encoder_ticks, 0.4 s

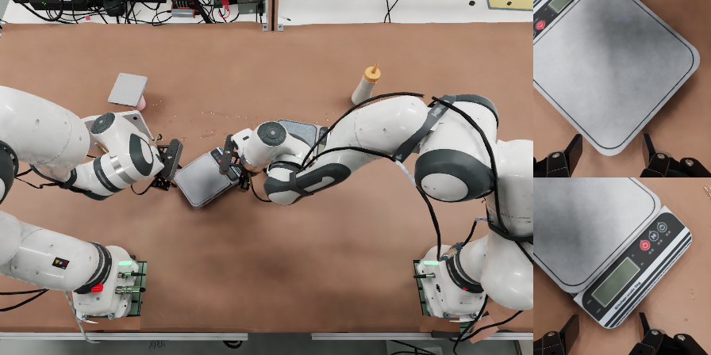R joints 47 42 16 -105 -14 162 -10, 306 118 17, 5 30 -95, 99 -17 0, 65. L joints -17 2 -17 -163 -57 166 123, 300 340 29, -3 -25 -97, -98 19 -2, 65. Camera -90 33 1036, 36 0 -93, 0 -100 0
2585,2529,2233,854,1893,3891,1936,65,1858,2076,1851,188,1396,3938,3442,65

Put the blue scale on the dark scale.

2594,2549,2227,876,1891,3893,1938,65,1855,2113,1853,204,1394,3953,3448,65
